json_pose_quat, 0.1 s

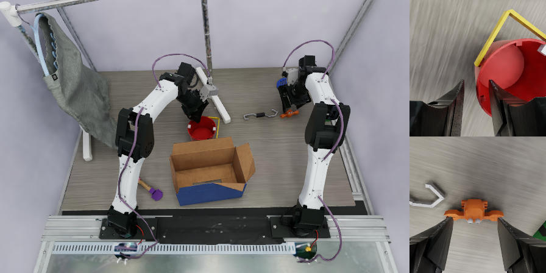R 499 -353 48, 31 9 -95, 29 -96 1, 60. L 434 58 76, 8 -52 -85, -91 -39 15, 30. Camera -175 17 950, 51 1 -86, -1 -100 -2
{"right": {"position": [0.499, -0.353, 0.048], "rotation": [0.020, -0.976, -0.145, -0.159], "gripper": 0.060}, "left": {"position": [0.434, 0.058, 0.076], "rotation": [0.209, 0.813, -0.512, 0.180], "gripper": 0.030}}

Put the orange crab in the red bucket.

{"right": {"position": [0.505, -0.349, 0.026], "rotation": [0.022, -0.977, -0.140, -0.160]}, "left": {"position": [0.434, 0.060, 0.102], "rotation": [0.205, 0.814, -0.513, 0.180]}}
